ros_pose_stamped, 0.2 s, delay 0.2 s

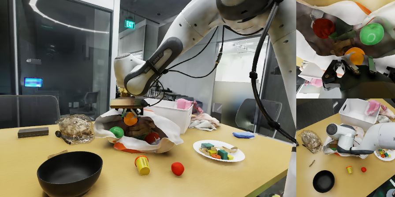R 667 -99 108, 18 -40 -90, 82 56 -8, 71. Camera 101 481 338, 62 -77 -13, -77 -63 7
pose: {position: {x: 0.6668, y: -0.0991, z: 0.1079}, orientation: {x: 0.448, y: 0.865, z: -0.139, w: 0.178}}
gripper: {position: 0.0707}

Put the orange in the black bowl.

pose: {position: {x: 0.6510, y: -0.0876, z: 0.1652}, orientation: {x: 0.446, y: 0.866, z: -0.144, w: 0.173}}
gripper: {position: 0.0310}
